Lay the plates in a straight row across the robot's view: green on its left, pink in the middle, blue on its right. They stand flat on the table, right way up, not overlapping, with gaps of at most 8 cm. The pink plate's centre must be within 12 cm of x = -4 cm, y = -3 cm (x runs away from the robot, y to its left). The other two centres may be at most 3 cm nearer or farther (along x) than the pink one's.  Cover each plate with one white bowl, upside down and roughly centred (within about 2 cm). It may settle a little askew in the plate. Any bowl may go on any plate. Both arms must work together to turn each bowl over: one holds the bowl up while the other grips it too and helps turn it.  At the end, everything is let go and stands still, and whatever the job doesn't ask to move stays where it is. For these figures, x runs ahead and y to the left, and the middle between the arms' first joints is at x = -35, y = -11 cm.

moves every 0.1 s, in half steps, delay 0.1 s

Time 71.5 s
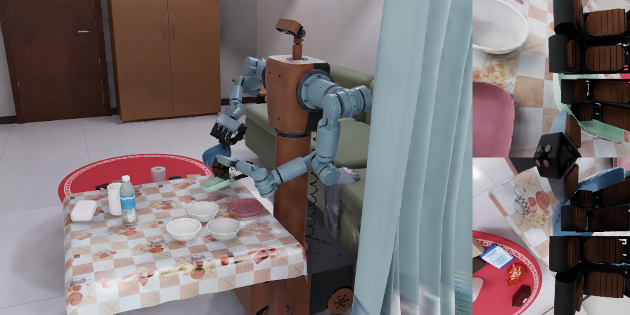C520 R483678772476597510564508577000e502624885 L489698717480597486422493562000e580658672

R512522468 L564480400497496501500
R529542438 L566490396497494501500
R539558412 L566496396497494501500
R547560402 L565500398500494500500
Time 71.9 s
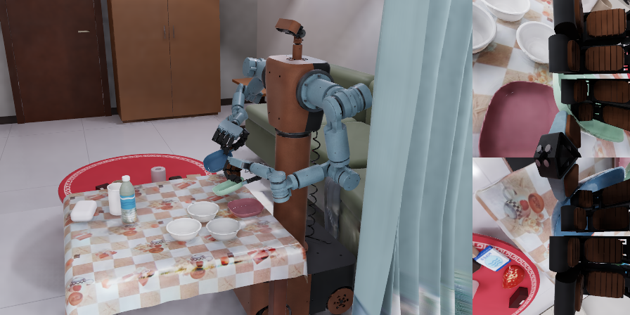C520 R486685763474596511564508577000e505635879 L502694695480597485419492559000e594663662

R546558404 L566502396500494500500
R533546427 L566504396498494499500
R524532447 L566504396498494499500
R512516473 L566504396498494499500
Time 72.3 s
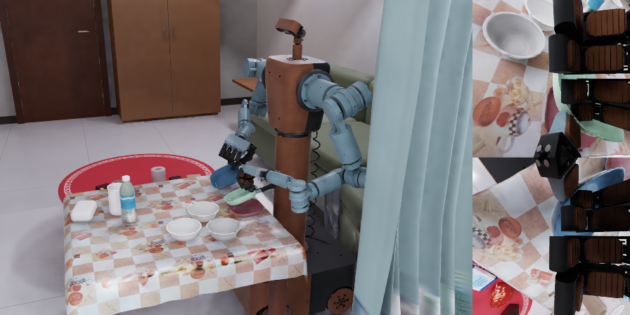C520 R494696746477597510564507577000e511651864 L516694673480597484417492555000e606664652

R505502491 L566506396498494499500
L564508400498494499500
L562510406501494498500
L539516440
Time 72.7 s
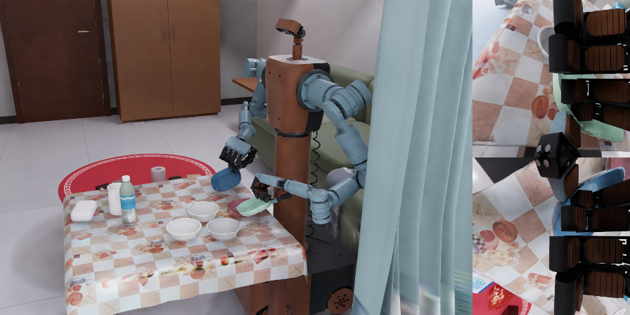C520 R494698744477597510564507576000e511653861 L529695651481597483414492551000e615663642

L517524472
L505514491
L503504499e497502509
Le498502510
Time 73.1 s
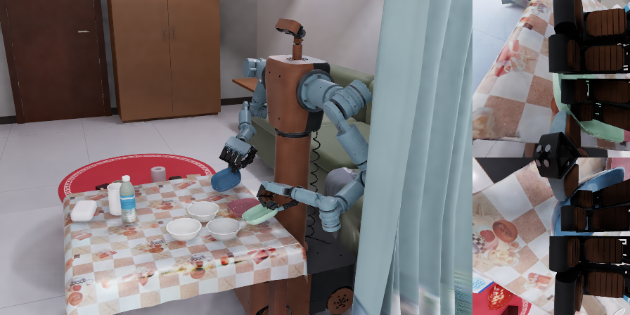C520 R494698744476597510564507576000e511653861 L533698645482597483414493550000e617662638

hold
hold
hold
R501532496500486500500 L498530499
R502564494500474500500 L496562500
